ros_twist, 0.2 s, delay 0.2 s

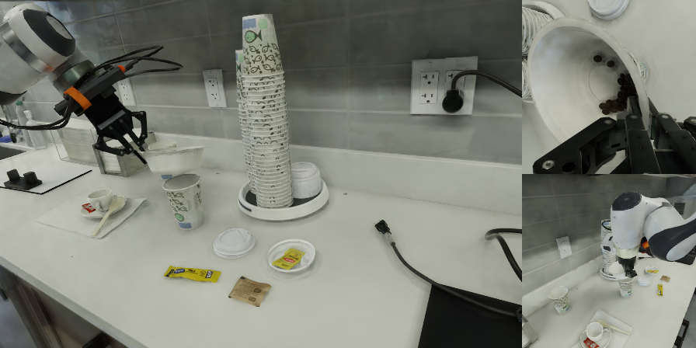R 545 167 184, 30 -36 -88, -85 32 -42, 10. Camera 204 -512 417, 66 64 -39, 65 -75 -12

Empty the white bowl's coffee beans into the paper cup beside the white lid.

twist: {linear: {x: -0.034, y: -0.177, z: 0.007}, angular: {x: -0.06, y: 0.24, z: 0.88}}
gripper: {position: 0.009}
